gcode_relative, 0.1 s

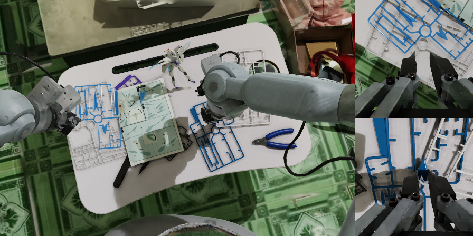R 427 -57 20, 0 0 -100, 42 -91 0, 11. L 387 296 100, 23 -20 -95, -65 -76 0, 17. Camera 124 25 1207, 25 2 -97, 7 -100 0

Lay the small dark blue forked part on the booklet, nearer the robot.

T1 G91 G1 X0.0 Y0.0 Z0.0 A0.0 B0.0 C0.0 S6.0
T2 G91 G1 X0.0 Y0.0 Z0.0 A0.0 B0.0 C0.0 S17.0
